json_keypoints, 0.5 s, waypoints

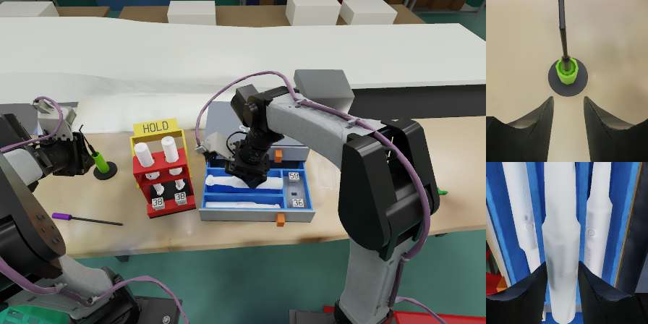R 311 -12 94, -2 30 -95, 100 5 -1, 30. L 327 427 108, 83 3 -56, 3 -100 -1, 31. Camera -69 -6 628, 64 3 -77, 7 -100 2
{"right": {"points": [313.6, -48.4, 208.3, 286.1, -13.1, 94.2, 336.2, -10.6, 93.9]}, "left": {"points": [227.6, 423.3, 175.2, 327.9, 401.4, 108.0, 326.4, 452.4, 108.5]}}

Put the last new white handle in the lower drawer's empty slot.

{"right": {"points": [311.9, -48.2, 197.7, 300.0, -11.5, 83.7, 320.0, -10.4, 83.7]}, "left": {"points": [227.7, 423.5, 175.2, 328.0, 401.3, 108.1, 326.5, 452.8, 108.6]}}
